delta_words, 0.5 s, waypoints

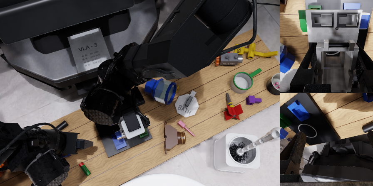R -169 667 118, 27 95 18, -96 25 12, 85. L -38 672 182, 10 96 -25, -91 -1 -40, 43. Camera 912, 0 94 35, 100 0 0

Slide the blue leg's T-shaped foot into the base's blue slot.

R left 16 down 13 near 5 tipnear 10 ccw 36 tipleft 5 close 12 L right 0 close 43
